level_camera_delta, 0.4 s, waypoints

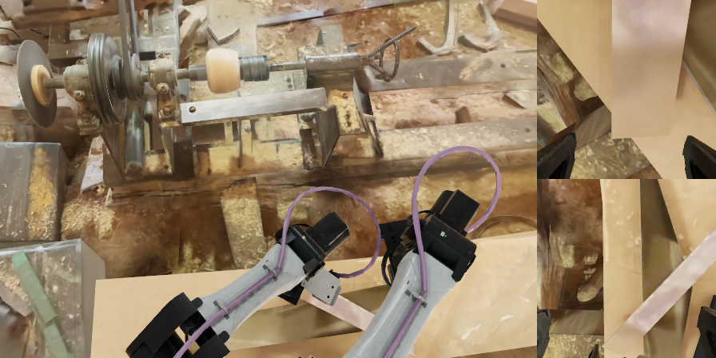R 238 808 139, 5 100 7, 16 6 -99, 90. L 50 927 143, -1 100 3, -46 2 -89, 69. Camera 1011, 0 93 36, 100 0 0

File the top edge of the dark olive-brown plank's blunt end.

R500499501500500501500 L495504493497499504499
